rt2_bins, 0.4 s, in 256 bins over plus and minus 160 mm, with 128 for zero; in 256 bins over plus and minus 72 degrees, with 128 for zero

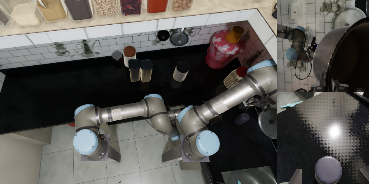R 274 -824 172, -54 31 -79, 49 87 0, 88. L 288 -458 170, 7 -98 21, 2 -21 -98, 13. Camera -126 43 1276, 46 0 -89, 1 -100 0

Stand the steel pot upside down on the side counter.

0 128 128 128 128 128 128 0 128 128 122 128 128 128 247
